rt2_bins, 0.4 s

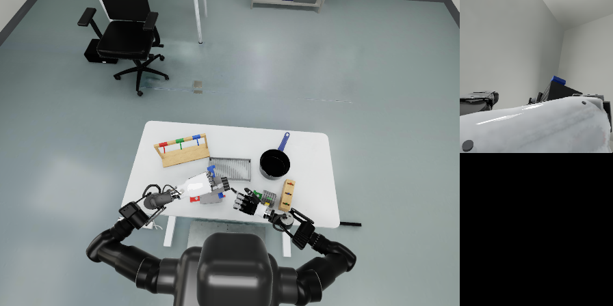R 341 -22 213, 67 47 58, 21 62 -75, 82, tips -50 85 194, -51 196 179, -63 128 153, -84 130 144, -104 131 134. L 337 74 250, 12 -63 -76, 15 -75 64, 69, tips 39 107 194, 39 197 189, 56 130 159, 76 134 150, 96 137 141. Camera 67 10 1147, 43 2 -90, 7 -100 2

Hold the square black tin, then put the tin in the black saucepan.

0 117 134 130 136 135 137 46 128 128 128 128 128 128 128 128 128 128 128 128 128 128 128 125 121 134 125 122 119 185 128 128 128 128 128 128 128 128 128 128 128 128 128 128 128
